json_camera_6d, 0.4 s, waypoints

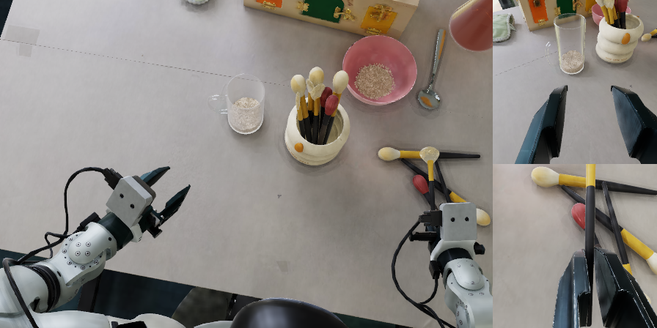R 313 87 857, 2 -54 84, 100 -4 -5, 6. L -109 26 770, 63 -58 51, 74 65 -17, 39. Camera 908, 0 -25 -97
{"right": {"position": [0.313, 0.087, 0.857], "rotation": [-0.060, -0.839, -0.541, 0.998, -0.040, -0.049], "gripper": 0.006}, "left": {"position": [-0.109, 0.026, 0.770], "rotation": [0.234, -0.490, -0.840, 0.739, 0.651, -0.174], "gripper": 0.039}}

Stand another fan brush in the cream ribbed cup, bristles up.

{"right": {"position": [0.313, 0.083, 0.851], "rotation": [-0.061, -0.826, -0.560, 0.998, -0.041, -0.048], "gripper": 0.000}, "left": {"position": [-0.109, 0.026, 0.770], "rotation": [0.235, -0.490, -0.840, 0.739, 0.651, -0.173], "gripper": 0.039}}
